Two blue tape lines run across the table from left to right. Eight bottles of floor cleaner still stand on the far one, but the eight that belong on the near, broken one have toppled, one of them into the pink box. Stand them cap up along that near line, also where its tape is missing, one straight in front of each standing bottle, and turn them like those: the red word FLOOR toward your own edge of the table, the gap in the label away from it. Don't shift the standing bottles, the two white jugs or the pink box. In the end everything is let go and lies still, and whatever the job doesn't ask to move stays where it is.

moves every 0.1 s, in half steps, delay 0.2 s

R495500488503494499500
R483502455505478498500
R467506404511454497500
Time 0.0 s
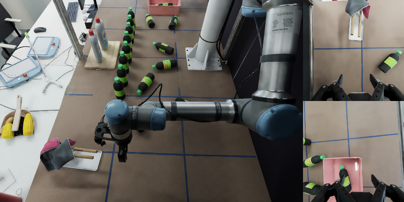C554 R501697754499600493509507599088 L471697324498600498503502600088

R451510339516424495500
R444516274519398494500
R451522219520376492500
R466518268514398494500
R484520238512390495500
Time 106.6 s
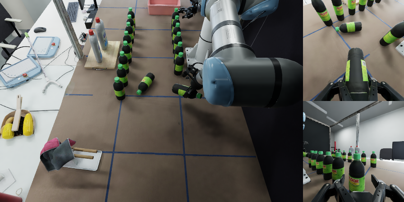C554 R557718647414504449449500586088 L553718422474594521561499579066

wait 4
L502502501
L504508505496504498490
L508518511491510495490
L511528517485516490490
L513534527479520484490
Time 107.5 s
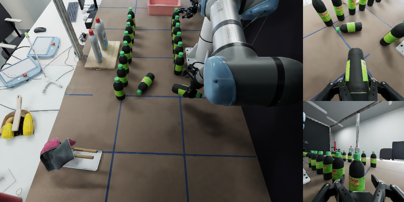C554 R557718647414504449449500586088 L553717422474595520562501579066

L513536536474524480490
L511532544471528473490
L507524551471530469490
L502508557471530465490
L496490563476530460490
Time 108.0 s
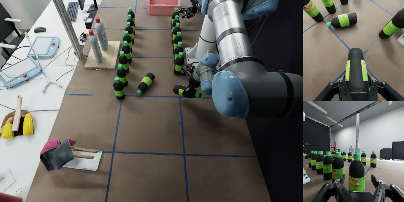C554 R557718647414504449449500586088 L555723426485598509571504570066

L492468568480528456490
L489446573486526454490
L484426578493522453490
L483410579499518454490
L481400578504514457490
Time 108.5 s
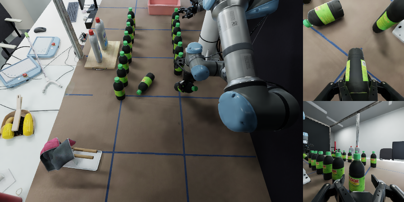C554 R557718647414504449449500586088 L554720436508600498581495559066

L483396575509512462490
L485400567510508467490
L488412557511506474490
L491432543510504481490
L494456529508502489490
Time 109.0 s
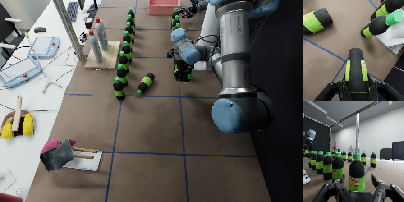C554 R557718647414504449449500586088 L552706446528596499582477553066

L497474519505502494490
L499486511
L499492506
L500496504
L500496504
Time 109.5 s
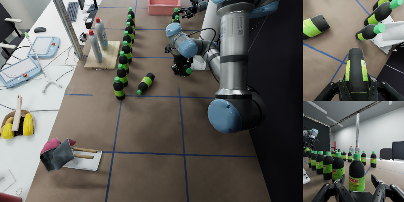C554 R557718647414504449449500586088 L551701449532595502581472551066

L500498504
hold
hold
hold
hold
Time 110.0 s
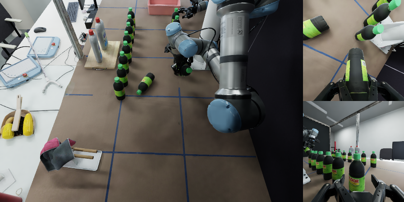C554 R557718647414504449449500586088 L551700450532595502581471551066

hold
L501510498496496495490
L503536495485484485490
L507570495467466472490
L510602498451446456490
L512620511434428445490
L510620532422414439490
L505606555415408438490
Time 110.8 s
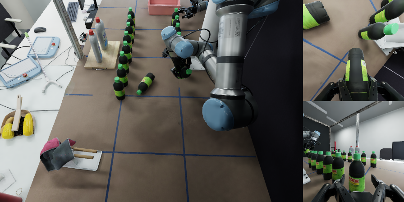C554 R557718647414504449449500586088 L552709449545589495568470567066

L500586572415408442490
L496562581424416451490
L494542571441434462490
L494524554458456476490
L497514532476474485490
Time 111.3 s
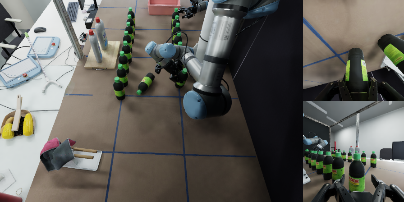C554 R557718647414504449449500586088 L553723458573567489523491597066

L498506517486486493490
L498504508493494496490
hold
hold
hold
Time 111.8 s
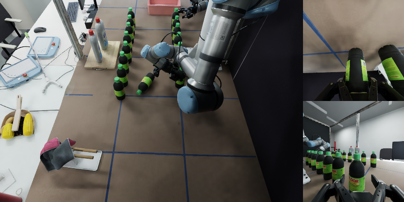C554 R557718647414504449449500586088 L552725462578562491512500599066

hold
hold
hold
L499500497502500501523
L499500497502500501523
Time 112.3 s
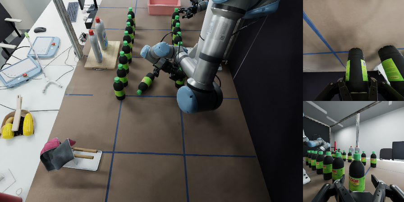C554 R557718647414504449449500586088 L552725462579561491511501599066

L499500497502500501523
L499500497502500501523
L499500497500500500523
L501500498500500500508
hold
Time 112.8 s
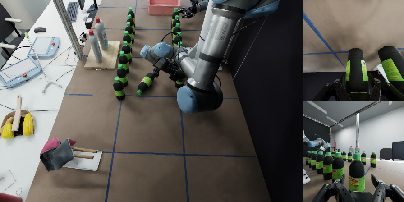C554 R557718647414504449449500586088 L552725462578561491511500599088

hold
L498500499504502502500
L483504502510504503500
L463508506520508508500
L440510507534512513500
L416514510546518520500
L393512510557522525500
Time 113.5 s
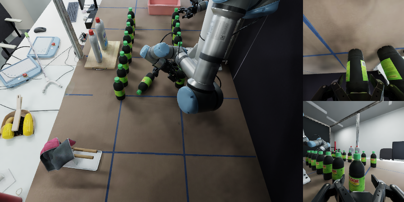C554 R557718647414504449449500586088 L549726463577564493513495599088

L375508511565528532500
L360502508573534538500
L352494506577538543500
L348484502578542545500
L348472497578546550500
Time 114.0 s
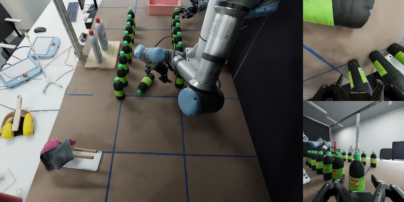C554 R557718647414504449449500586088 L532727464566575506530467590088

L353464491575548551500
L361456486570548552500
L374452481563546551500
L391450479556542548500
L409452479547538543500
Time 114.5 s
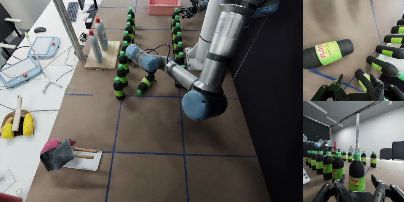C554 R557718647414504449449500586088 L510722463549584524560448561088

L429460481538532536500
L448470484526524527500
L467480490516514517500
L480490494509508509500
L488496496504504505500
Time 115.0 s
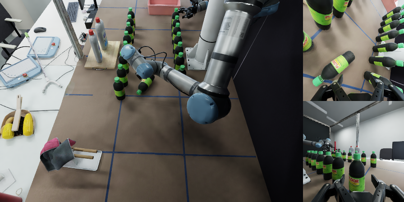C554 R557718647414504449449500586088 L498716461537586535578451538088

L495498497
L496500498
hold
hold
L496506498503504504500
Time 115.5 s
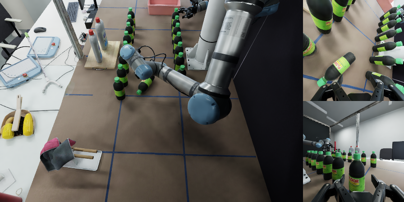C554 R557718647414504449449500586088 L497715460536586536580452536088

L491514500510520515500
L484528501520540531500
L475540500530564550500
L471550503540584566500
L469554504545596578500
L469550507547602583500
L474544507545598582500
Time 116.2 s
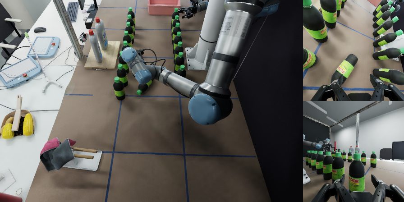C554 R557718647414504449449500586088 L493720460527588539595469504088

L480534508540586575500
L487524507530566559500
L493514505520544540500
L497508505512526524500
L500504504507512513500
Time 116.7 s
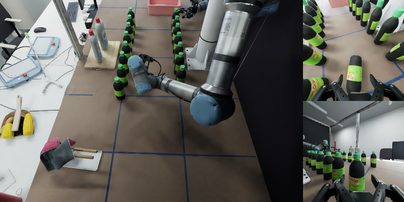C554 R557718647414504449449500586088 L489725461513586549591510459088

L503504504503506506500
L504502502
L504502502
L504502502
hold
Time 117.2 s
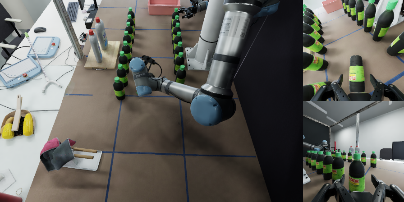C554 R557718647414504449449500586088 L489726461511585551588516454088

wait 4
L496522503
L491570504
L490618506
L489628508
L493602505
L495568504
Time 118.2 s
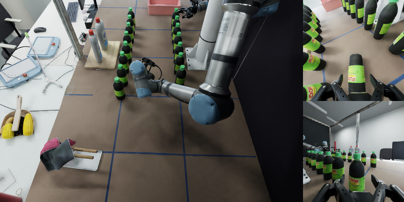C554 R557718647414504449449500586088 L489735462511586551588516454088

L498538504
L499518502
L499508502
L499504502
hold
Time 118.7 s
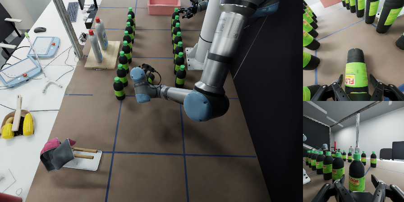C554 R557718647414504449449500586088 L488743462511586551588516454088

hold
hold
L500498500500500500460
L501498498500500500460
L501498498500500500460
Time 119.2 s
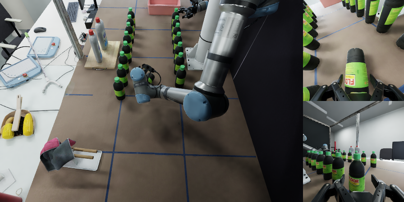C554 R557718647414504449449500586088 L488744462511586551587516454088

hold
L501498498500500500460
L499500497498500499460
L499500497498500499460
L498500499500500500460
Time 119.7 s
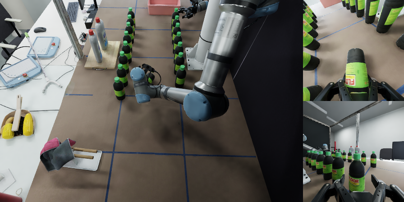C554 R557718647414504449449500586088 L488743462511585551587516454066

hold
hold
hold
hold
hold
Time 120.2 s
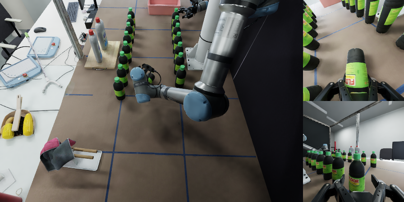C554 R557718647414504449449500586088 L488743462511586551587516454066

hold
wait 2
L504490493502504505490
L516462470507518522490
L531422442513538545490
L547376419519556567490
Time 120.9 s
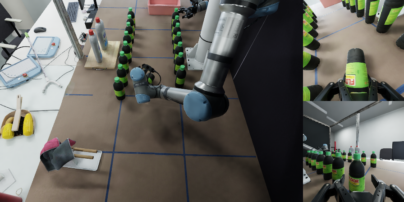C554 R557718647414504449449500586088 L488743461510586551587517454066

L562342408522566584490
L566330413521566585490
L559350431516556574490
L542390454511538553490
L526430475506524532490
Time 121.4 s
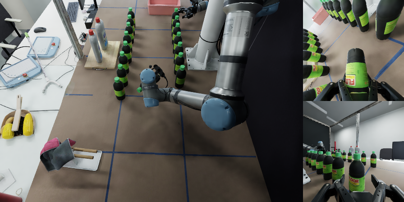C554 R557718647414504449449500586088 L496724449495581558558550435066

L515460488502512517490
L509480496503506508490
L505488498
L504494500
L502496501
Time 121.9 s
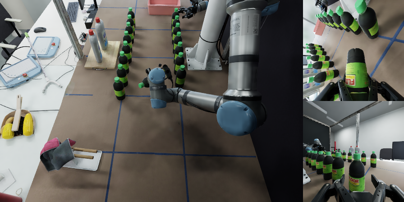C554 R557718647414504449449500586088 L499715446490579561544558432066

hold
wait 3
L504504500499502502490
L514512498497508510490
L532524494496516520490
L555536490494528533490
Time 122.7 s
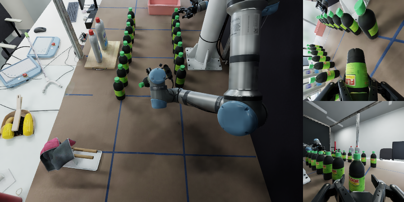C554 R557718647414504449449500586088 L499715446490578561543559432066

L574542484494538546490
L590544479490546558490
L601538472490552567490
L606526465486556574490
L605512458484558578490
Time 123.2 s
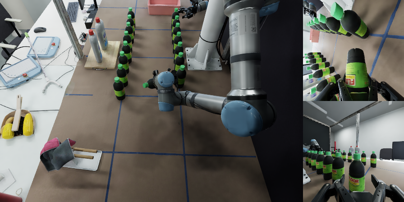C554 R557718647414504449449500586088 L509721444483578561516563424066

L599496453482558577490
L590482450481556576490
L577472452482550569490
L563466454484544561490
L547466462485536551490
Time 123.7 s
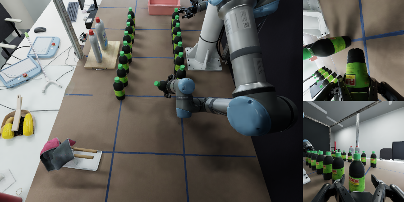C554 R557718647414504449449500586088 L524721437471574561469553421066

L534472470489526537490
L522482480491516525490
L513490489494510515490
L505494494498504508490
L504498497
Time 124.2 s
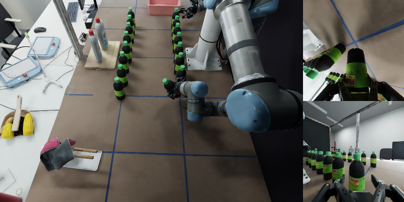C554 R557718647414504449449500586088 L529717433465571562447539425066

hold
hold
hold
L504504502498504504490
L511510510500510513490
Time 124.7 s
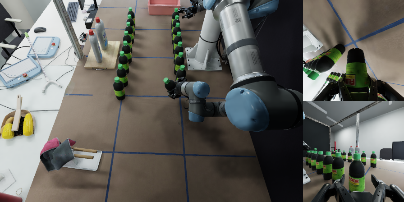C554 R557718647414504449449500586088 L530717433464570562446538425066

L520520522501520528490
L535528532502528544490
L549536539502534556490
L563538535501534564490
L571540524497530566490
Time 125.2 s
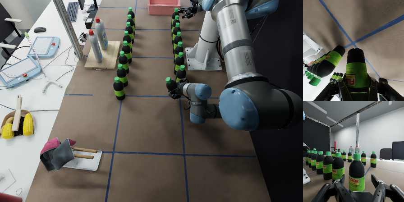C554 R557718647414504449449500586088 L533719435461565565435530431066

L573538511495524561490
L566534499493518553490
L553528494493512539490
L535518494496506525490
L522512496497504514490
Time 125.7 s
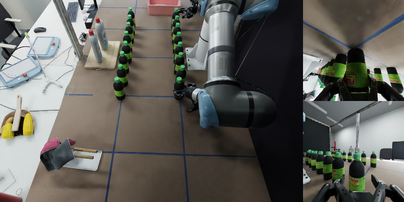C554 R557718647414504449449500586088 L543725437452552570420506441066

L512506499499502506490
L506504501
L503502504
hold
hold
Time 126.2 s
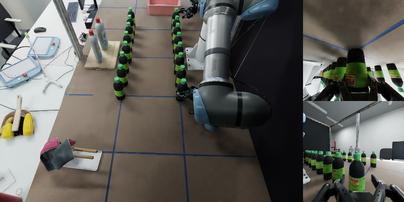C554 R557718647414504449449500586088 L545726437450550571418500442066

hold
hold
L500500500500500500523
L498500499500500500523
L499500497500500500523
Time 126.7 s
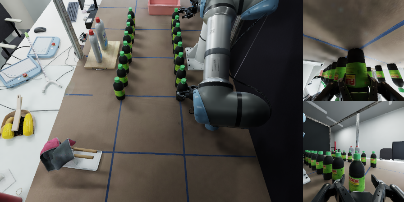C554 R557718647414504449449500586088 L546726437450550571418500442066

L499500497500500500523
L499500497500500500523
L501500498500500500509
hold
hold
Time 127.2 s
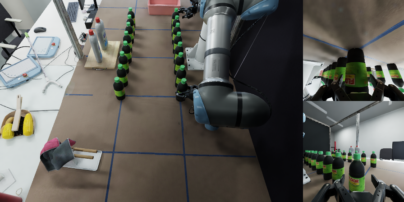C554 R557718647414504449449500586088 L546726437450550571418500442088

L514494487
L537482459501500503500
L555474430
L555472421500500500500
L541478435
L523488456
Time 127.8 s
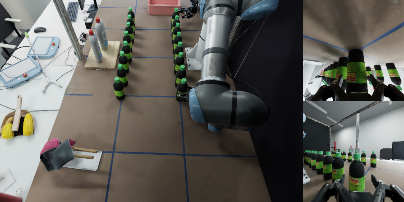C554 R557718647414504449449500586088 L550724432450549571418500442088

L511494474
L506496489
L503498495
hold
hold
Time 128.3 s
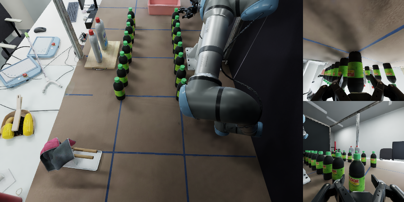C554 R557718647414504449449500586088 L553723426450550571418500442088

hold
hold
hold
hold
hold
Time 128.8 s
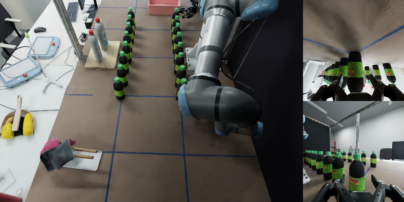C554 R557718647414504449449500586088 L553722426450550571418500442088

hold
hold
hold
hold
hold
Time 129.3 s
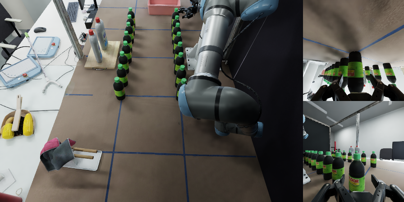C554 R557718647414504449449500586088 L553722426450550571418500442088

hold
hold
hold
hold
hold
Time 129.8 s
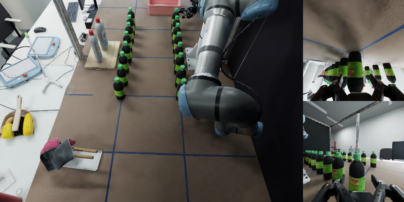C554 R557718647414504449449500586088 L553722426450550571418500442088

done
